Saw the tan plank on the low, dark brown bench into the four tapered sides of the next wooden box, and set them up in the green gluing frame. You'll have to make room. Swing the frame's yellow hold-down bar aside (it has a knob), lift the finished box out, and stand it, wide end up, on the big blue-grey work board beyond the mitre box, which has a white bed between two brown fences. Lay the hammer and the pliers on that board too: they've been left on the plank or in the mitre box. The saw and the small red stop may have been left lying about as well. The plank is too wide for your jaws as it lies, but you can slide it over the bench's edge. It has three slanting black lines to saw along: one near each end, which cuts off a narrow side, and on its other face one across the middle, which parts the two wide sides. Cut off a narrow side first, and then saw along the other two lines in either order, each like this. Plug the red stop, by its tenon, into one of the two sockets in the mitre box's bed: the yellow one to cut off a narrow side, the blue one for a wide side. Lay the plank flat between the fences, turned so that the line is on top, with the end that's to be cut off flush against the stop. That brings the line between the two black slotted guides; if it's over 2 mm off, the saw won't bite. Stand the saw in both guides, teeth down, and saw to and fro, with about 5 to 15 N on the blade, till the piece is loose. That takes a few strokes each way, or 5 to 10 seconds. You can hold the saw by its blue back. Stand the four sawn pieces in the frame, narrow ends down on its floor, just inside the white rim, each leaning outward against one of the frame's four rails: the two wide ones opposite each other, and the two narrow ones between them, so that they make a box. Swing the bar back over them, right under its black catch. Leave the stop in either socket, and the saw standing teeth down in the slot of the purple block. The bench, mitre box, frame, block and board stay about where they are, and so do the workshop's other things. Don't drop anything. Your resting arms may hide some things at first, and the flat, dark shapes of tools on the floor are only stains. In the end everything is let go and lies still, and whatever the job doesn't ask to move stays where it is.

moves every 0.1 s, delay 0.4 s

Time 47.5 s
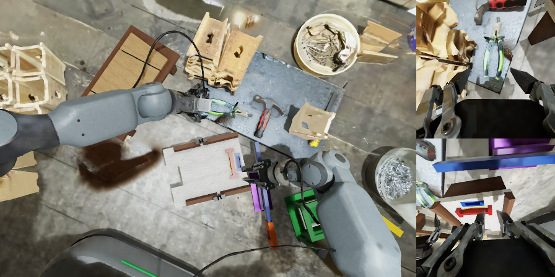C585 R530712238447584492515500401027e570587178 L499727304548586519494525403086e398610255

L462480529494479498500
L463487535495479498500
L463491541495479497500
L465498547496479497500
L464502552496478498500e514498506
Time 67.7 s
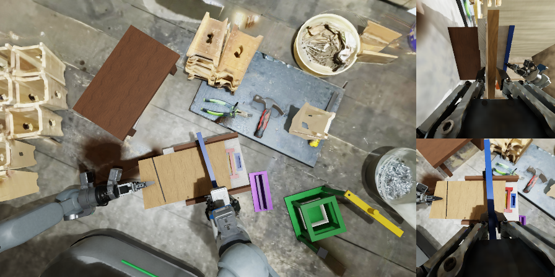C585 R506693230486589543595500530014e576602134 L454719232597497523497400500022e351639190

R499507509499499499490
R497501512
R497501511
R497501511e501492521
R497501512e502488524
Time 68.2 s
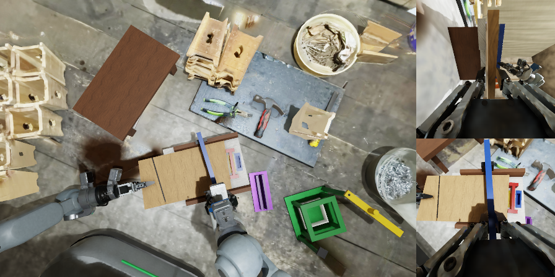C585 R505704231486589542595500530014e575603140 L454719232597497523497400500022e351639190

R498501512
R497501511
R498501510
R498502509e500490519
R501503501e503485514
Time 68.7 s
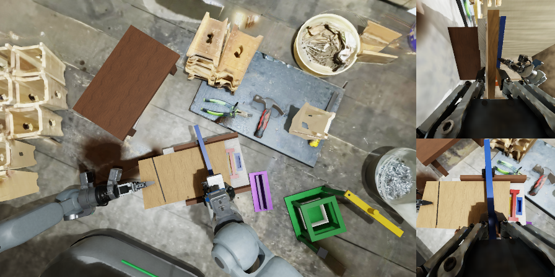C585 R503704237486590542595500531014e575601148 L454719232597497523497400500022e351639190

R504504492501500500490
R505503486
R506504483
R505504483e505488498
R505504484e505487499
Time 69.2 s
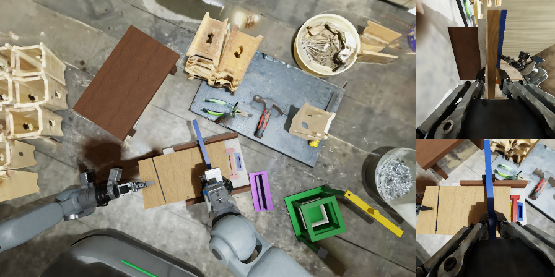C585 R502704241486589543595500531014e575598154 L454719232597497523497400500022e351639190

R506504482
R505503483
R504502487
R502501491498500500490
R500501499e500493509
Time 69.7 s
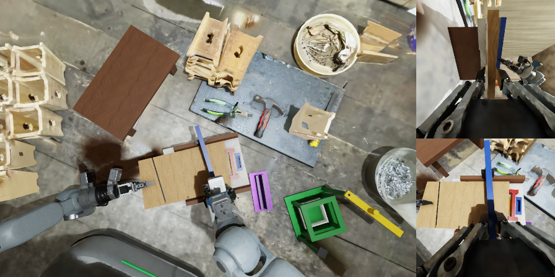C585 R504704235486588544595500531014e577594152 L454719232597497523497400500022e351639190

R498501505e499494515
R497501510
R497501511
R497501511
R497501511
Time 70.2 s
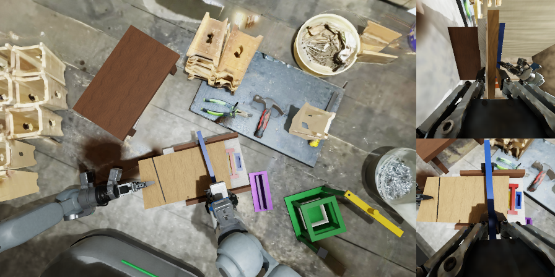C585 R505704232486589542595501531014e578592151 L454719232597497523497400500022e351639190

R497501511e496496517
R497500512e496494518
R498500511
R498501509
R501502501
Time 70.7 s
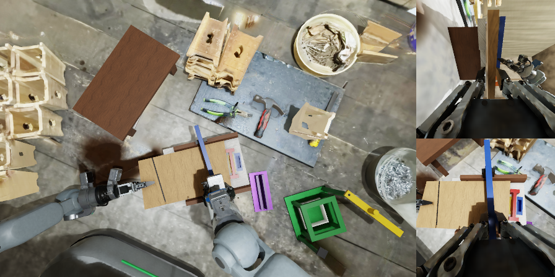C585 R503704237486590542595501531014e577592157 L454719232597497523497400500022e351639190

R503502494
R504502489
R504502487
R504501486e504493494
R504501486e504493494
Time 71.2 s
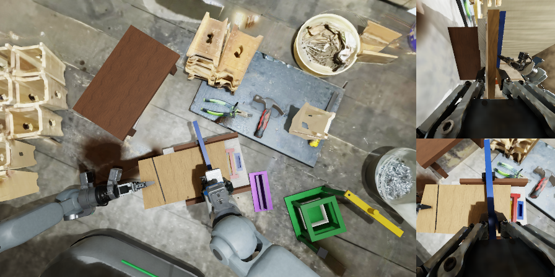C585 R503704240486590542595500531014e576591161 L454719232597497523497400500022e351639190

R504502485
R504502485
R503501487
R503499490
R501499495
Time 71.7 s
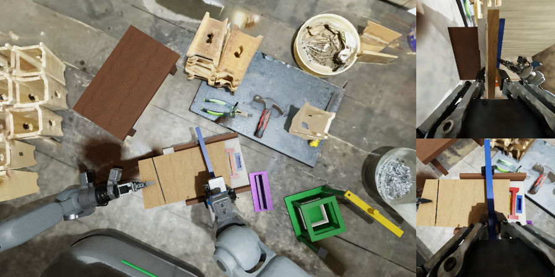C585 R505704234486589543595500531014e577589157 L454719232597497523497400500022e351639190

R500500498
hold
hold
R498499504
R496499508499500500490
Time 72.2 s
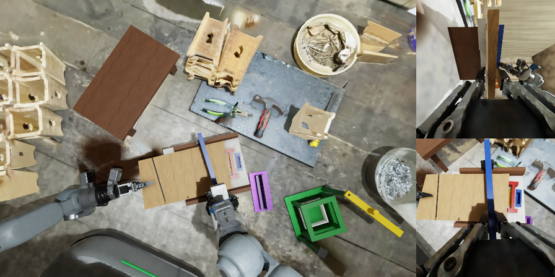C585 R506704230486590542595500531014e579588154 L454719232597497523497400500022e351639190

R496499512
R496499513
R496499513
R496499513
R497499513
R497499513e496496515
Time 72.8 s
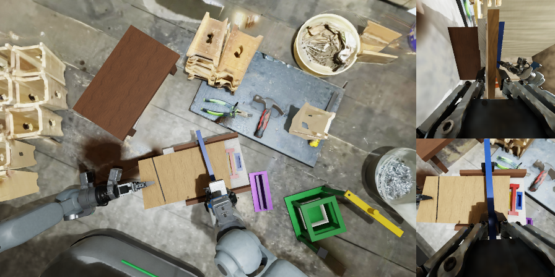C585 R505704233486590541595501531014e578588157 L454719232597497523497400500022e351639190

R496499513e496495516
R497500512
R499503503
R502505497
R503504491
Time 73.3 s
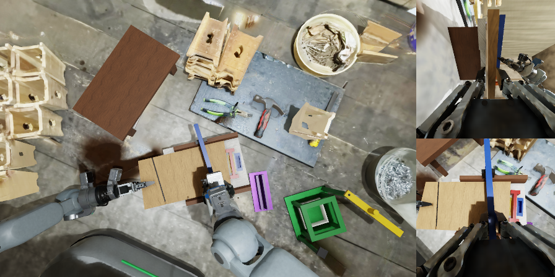C585 R503704238486590541595501530014e576588162 L454719232597497523497400500022e351639190

R504504487
R505504484
R505505483
R505505483
R505505482
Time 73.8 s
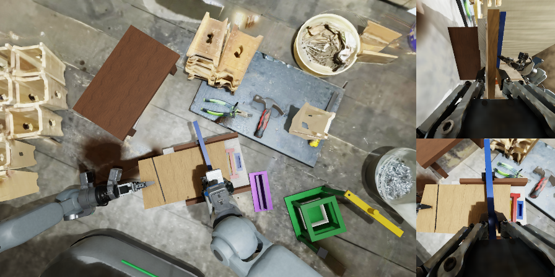C585 R503704239486589543595500531014e576588163 L454719232597497523497400500022e351639190

R505506482
R505506482
R504506486
R502506489
R502506492
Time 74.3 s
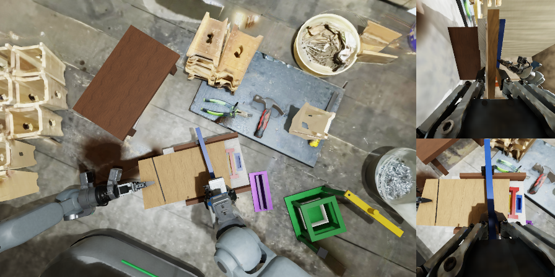C585 R505704234486589543595500531014e578587159 L454719232597497523497400500022e351639190

R502506492
R502506492
R502506492
R502506492
R502505493
R502505494
R502505494
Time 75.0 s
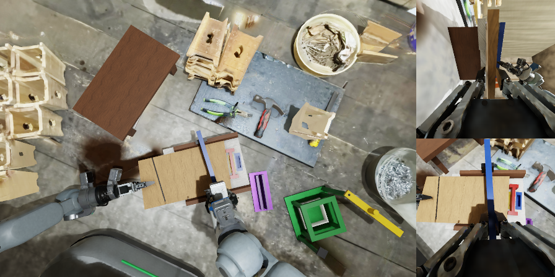C585 R505704232486589543595500531014e578587157 L454719232597497523497400500022e351639190

R502505494
R502505494
R502505494
R502505494
R502505494
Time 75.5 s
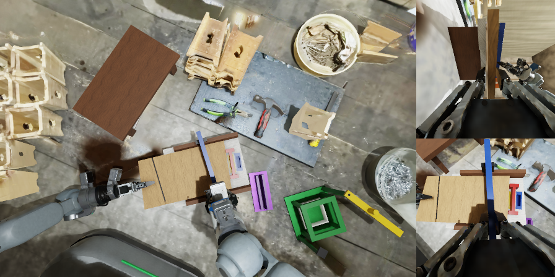C585 R505704232486589543595500531014e578587157 L454719232597497523497400500022e351639190

R502505494
R502505494
R501502497
R500499500497500499490
R499499505
R497499511
R496499514
R496500514
R496500514
R496499514
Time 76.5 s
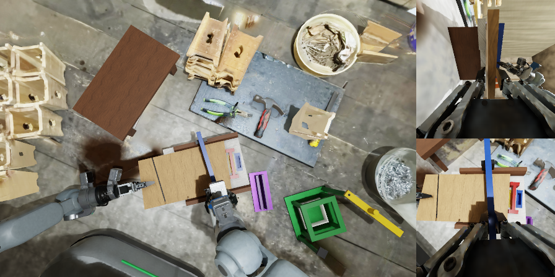C585 R505704232486591540595501531014e578586158 L454719232597497523497400500022e351639190

R496499514
R496500514
R498502507
R501504500502500500490e499497503
R503504494e502496498
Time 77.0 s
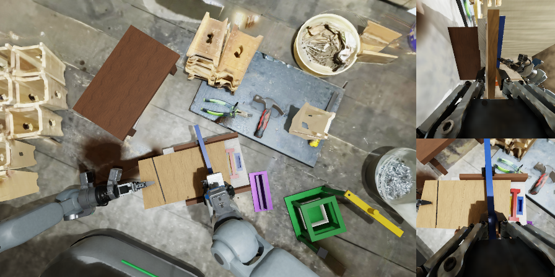C585 R503704237486591540595501531014e576587163 L454719232597497523497400500022e351639190

R505505488
R506505484
R505504483
R504503485
R504503485
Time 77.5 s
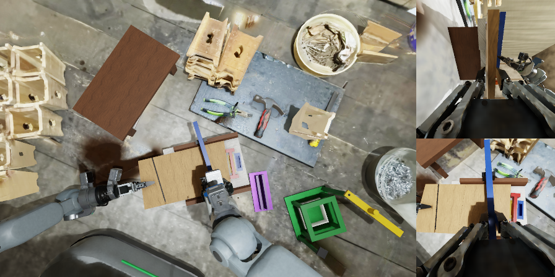C585 R502704240486589543595500531014e576587165 L454719232597497523497400500022e351639190

R505503485
R505504484
R503504489
R502504493
R502504495
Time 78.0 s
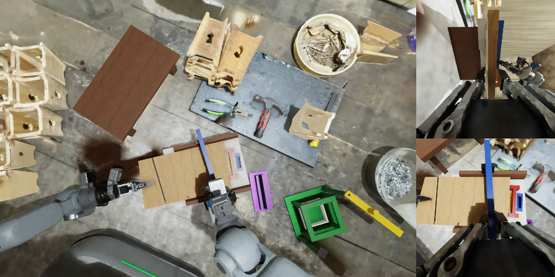C585 R505705233486589543595500531014e577586160 L454719232597497523497400500022e351639190

R502504495
R501502497
R500499502
R500499502
R500499502
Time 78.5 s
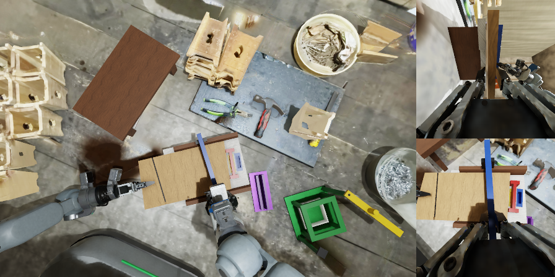C585 R506706229486590542595500531014e578586158 L454719232597497523497400500022e351639190

R500499502
R500499502
R500499502
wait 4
R499489500 L500500500500500500477
R499478500 L500500500500500500477
R499468502 L500500500500500500487
R498464502 L500499500500500500489
R515474503501501501490 L500499500500500500489
R532486504501503501490 L501499500500500499489
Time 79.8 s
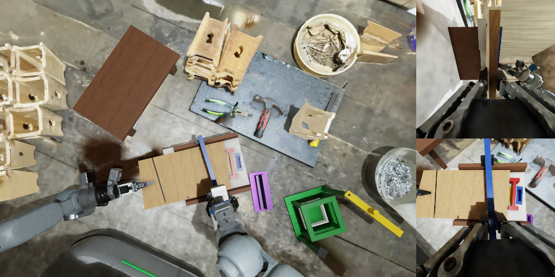C585 R506706228487590541595500531014e578586157 L454719232597497523497400500014e351639190

R552500504500505499490 L495499499
R559507504500506499490 L489499498
R561513502500507499490 L492499498500500500525
R558516500500506499490 L497500499500500500525
R548526493500505499490 L491499497500500500520
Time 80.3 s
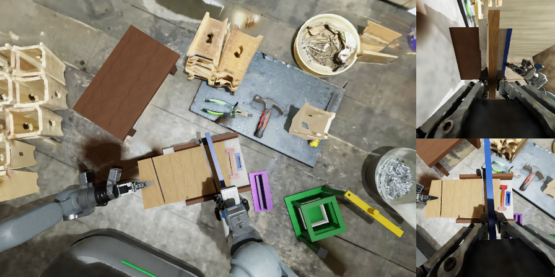C585 R514694229486590542596502528014e582577148 L453719231597498523498400500012e351639190

R542534488500505499490 L481501495500500500506
R533545478499504500490 L467503492
R530550474500504500490e498520493 L459505490
R523541478499503499490e498519494 L469486491e474480489
R516530483 L483466494e462467488
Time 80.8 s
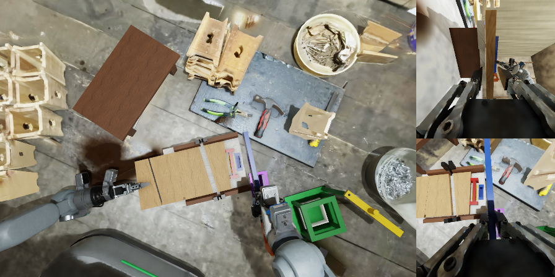C585 R540702229491590543598501520014e583575137 L449718230597496522496400500035e348637190

R508513496 L515458498
R503504500 L541466498500501499500
L560475497
L564483499500501500500
L569486499
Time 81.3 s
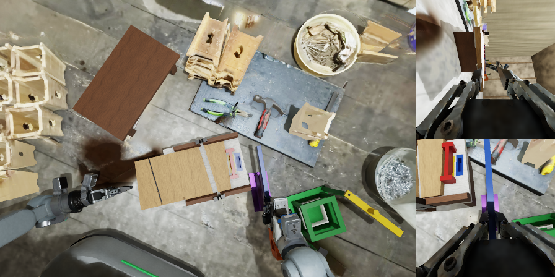C585 R551720219493590543599500515014e582582135 L436712227597499523499400500035e339630187

L569485500500501499500e523522490
L554489499e521519490
L538491503500501500500
L517497502
L507497501
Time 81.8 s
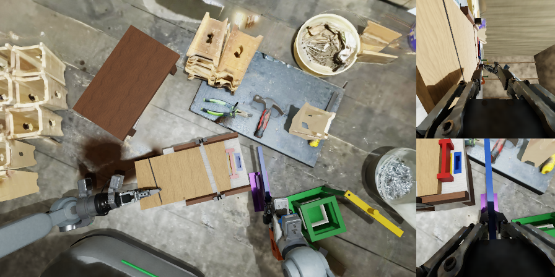C585 R551721219493590543599500515014e582582136 L465703226598500521500400500035e340631186

hold
hold
hold
hold
hold
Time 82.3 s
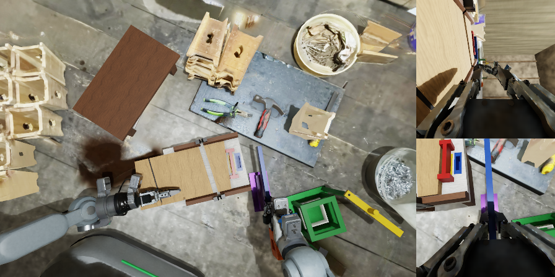C585 R551721219493590543599500515014e582583136 L478700226598500520500400500035e346636184

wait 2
R500508500
R500516500
R500522498
R501523497
R501519497
R501516497
R501509498500501501523
R501504498500501501523
R501501498500500500520
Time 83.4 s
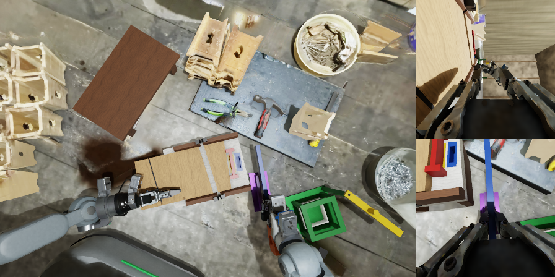C585 R551729220493590543599500516014e581587140 L478700226598500520500400500035e346636184

R500501497499500500507
R500501497
R500502497
R500501497
R501501497
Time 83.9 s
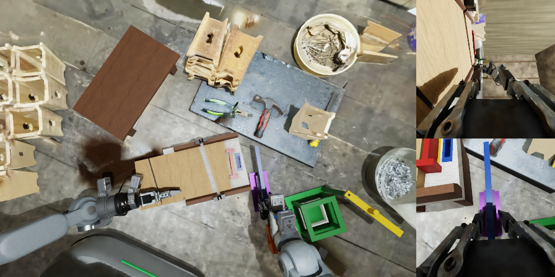C585 R551731220492589544599501515035e580589142 L478700226598500520500400500035e346636184

R500501497
R500501497
R501501497
R501501497
R501501497
R501501497
R501501497
R500501498
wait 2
R501484491
R502468484
R490456495
R473452509500498500500
R457458524500497501535
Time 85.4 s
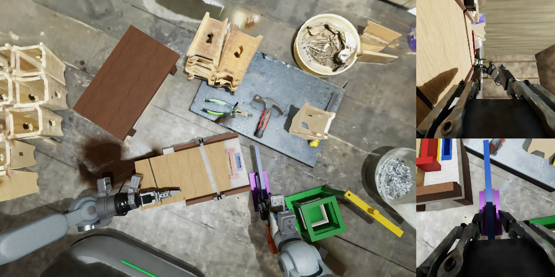C585 R551731219492590543599501515036e580588141 L478700226598500520500400500035e346636184

R452467531500497500535e499505514
R444485535499496500526e496519533
R440499536498496501509
R440508535498496501500
R446510537498497499500
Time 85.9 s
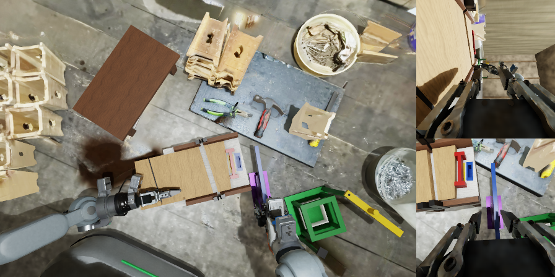C585 R546713219493591541599500515045e582579133 L478700226598500520500400500035e346636184

R458509528498497499500
R469505521
R489504509
R496502503
R502502500
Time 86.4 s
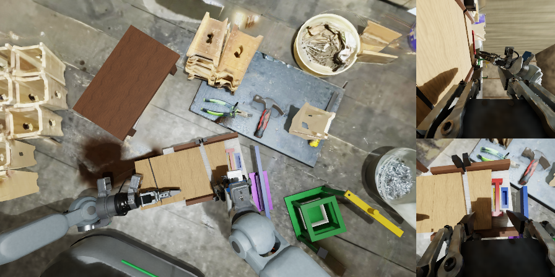C585 R515712239491592538598501522070e577591157 L478700226598500520500400500035e346636184

hold
hold
hold
hold
R499506502
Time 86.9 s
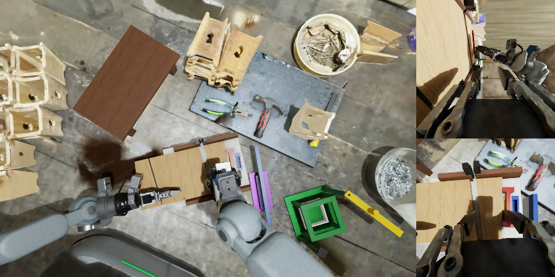C585 R510713243491592537597500523070e574594164 L478700226598500520500400500035e346636184

R497511504
R497512504
R498511504
R499511504e495500512
R497511504e494500513
R500506503500500499460
R501501502500500500460
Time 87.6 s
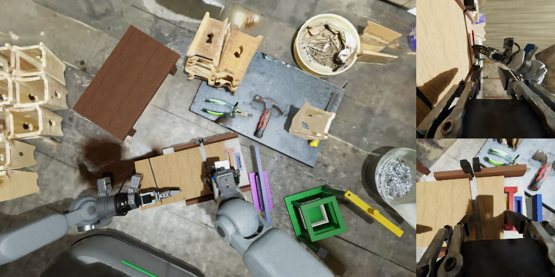C585 R509717244491592537597500523070e572596166 L478700226598500520500400500035e346636184

R500500501500500500460
R500500501500500500460
R500500501500500500460
R500500501500500500460
R500495501 L511500503
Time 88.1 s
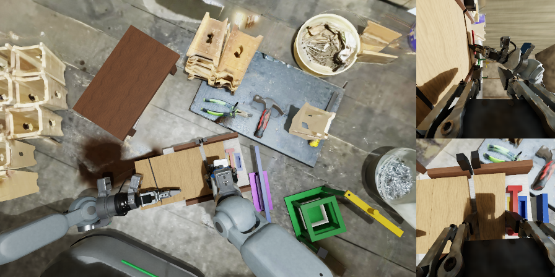C585 R509720245491593537597500523060e571597169 L478700226598500520500400500035e346636184

R500491502 L522500505
R496480501 L528498507
R492471500 L526499507
R480465497 L515499505
R471464494501501501490 L505499502
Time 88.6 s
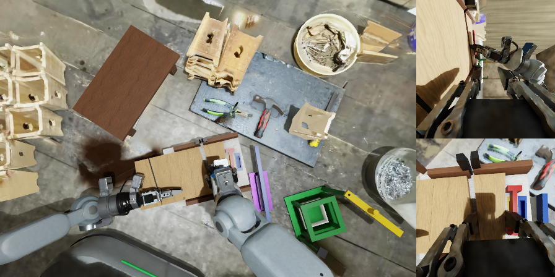C585 R509720245491593536597501522060e571596169 L481701226598501520501400501035e347637184

R470468493
R475473495e498489511
R486485498e498491510
R494493501
hold
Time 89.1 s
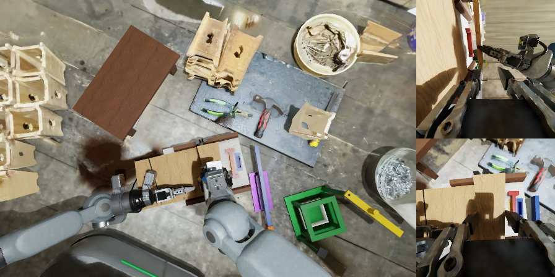C585 R502706243492593536598500520060e572593169 L489700228598500520500400500035e353641185

hold
hold
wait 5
L510500502
L520500504501499500500
L526498505
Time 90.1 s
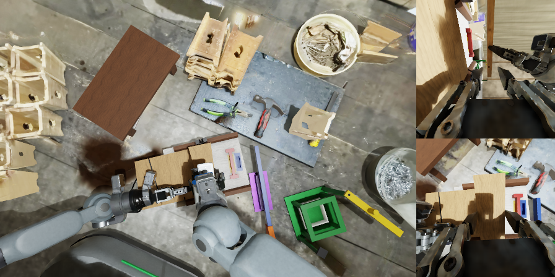C585 R497701242491593537598501521060e572590171 L489700228598500520500400500035e353641185

L526499506
L525500507
L524499506
L514500503500500500465
L505500501500500500465
L500500500500500500476
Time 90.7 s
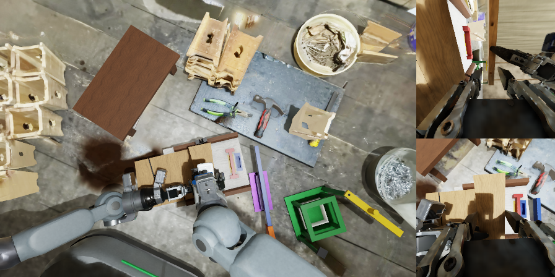C585 R497701242491593537598501521060e572590171 L499701231598500520501400500035e359645186

L500500500500500500489
L500500500500500499489
L500500500500500499489
hold
hold
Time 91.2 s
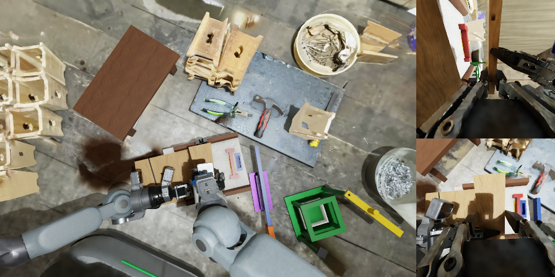C585 R497701242491593537598501521060e572590171 L504700232598500520500400500012e363647186

hold
hold
R500500500500500500515
R500500500500500500515
R500500500500500500513
R500500500500500500505
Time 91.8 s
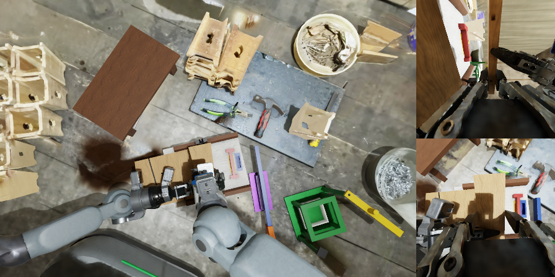C585 R497701242491593537598501521060e572590171 L504700232598500520500400499012e363647187

L501498500
L501498500
hold
R501490496
R502479492
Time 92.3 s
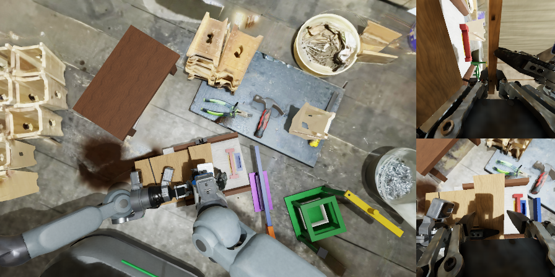C585 R497701242491593537598501521073e572590171 L504701232598500520500400500012e363647186

R505470489501491498500 L500499501508502504490
R508466488501482497500 L500499502516504507490
R513467489502472495463e513452486 L500497506528507511490
R516470491503465493463e510446488 L501496507536509514490
R521472490502463491472 L501493509539510515490
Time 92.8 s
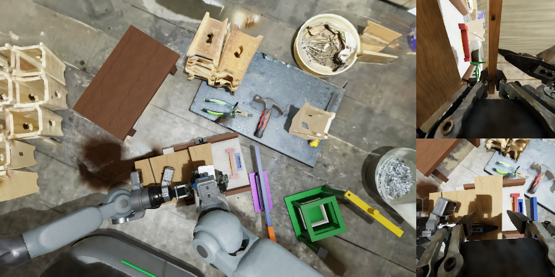C585 R498696240491593537597500523073e574586169 L504701231598501520501400498012e363646187

R522473490502463492490 L502492507539510515490
R521473491504463493500 L502492507539510515490e489488520
R521473491506464494500e498452483 L502492506539511515490e491489517
R521473491506464494500e497457482 L502492507539510514490
R522473492506463494500 L502492507539510514490
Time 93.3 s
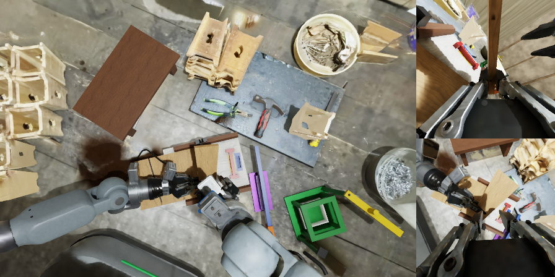C585 R504680235480592533568489573038e579564161 L504701234598516510519420443012e358642197

R519479496505472495500 L502493504539511515490
R516485498504481496500 L502493505539511515490
R508493498502491499500 L502493503530508511490
R505498500e502502494 L502494501521506508490
R502501500 L501498500510503505490
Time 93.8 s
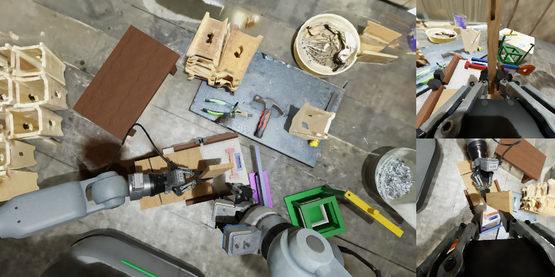C585 R513666231470592525506475597037e578545152 L504700238592536512518486403012e354636207

L501498501
R502501500
R502501500
R502501500
R502501500
